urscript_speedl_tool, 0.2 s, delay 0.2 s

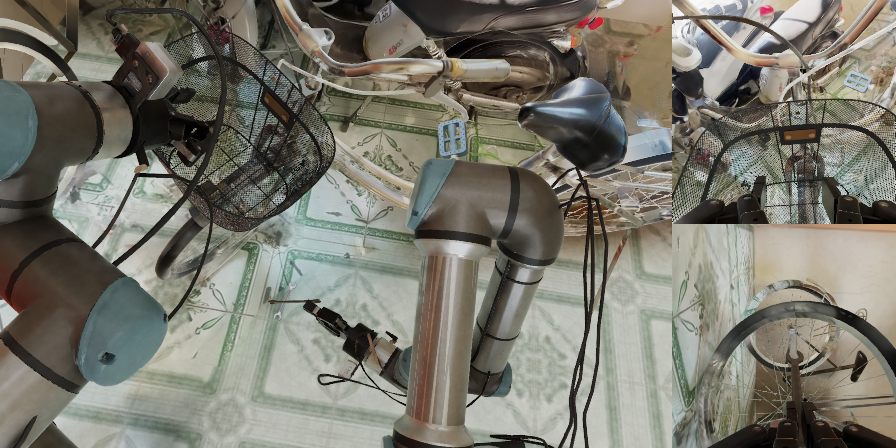R -41 1075 334, -82 -1 57, -3 -100 -5, 8. L -172 498 422, 31 69 65, 65 35 -67, 50. Camera 1304, 2 89 46, 100 -2 0

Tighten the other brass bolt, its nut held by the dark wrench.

speedl(in_tool([0.045, -0.125, 0.006, 0.43, -0.16, 1.16]), a=5) # right
rq_move(254) # right
speedl(in_tool([0.000, 0.000, 0.000, 0.00, 0.00, 0.00]), a=5) # left
rq_move(109) # left
